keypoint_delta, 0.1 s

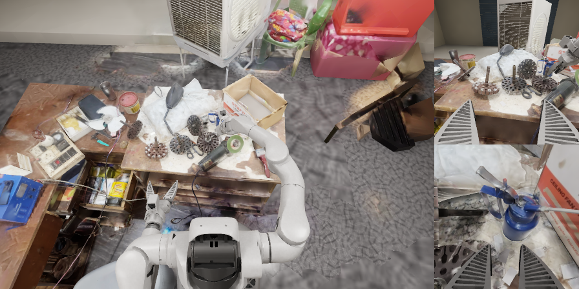R 5 1258 833, -18 85 49, 95 1 33, 50. L -273 1119 427, 0 38 92, 100 -2 1, 119. Camera 1311, -1 87 50, 100 1 0

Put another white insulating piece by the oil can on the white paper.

R501511499497500498506499501
